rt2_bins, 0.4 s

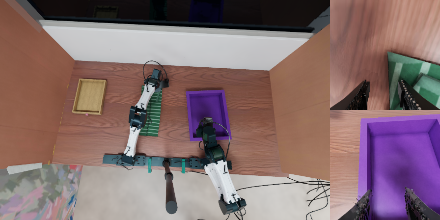R 252 -211 198, 75 2 -66, 3 -100 0, 37. L 571 102 30, 35 -10 -93, -93 -18 -33, 31. Camera 73 19 1164, 26 1 -97, 4 -100 0

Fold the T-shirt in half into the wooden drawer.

0 128 128 128 128 128 128 155 128 129 128 128 128 128 176
